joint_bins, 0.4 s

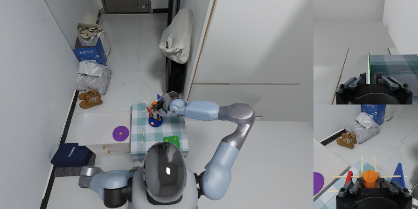R joints 52 56 -93 103 119 -18 21, 593 18 277, 54 45 -71, 64 -77 -1, 32. L joints 36 -49 72 -82 54 11 -51, 251 -60 5, 42 -91 0, 0 0 -100, 19. Camera -81 20 1327, 54 -1 -84, -5 -100 -2

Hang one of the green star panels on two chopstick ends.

128 128 128 128 128 128 128 0 128 127 128 128 128 128 129 46
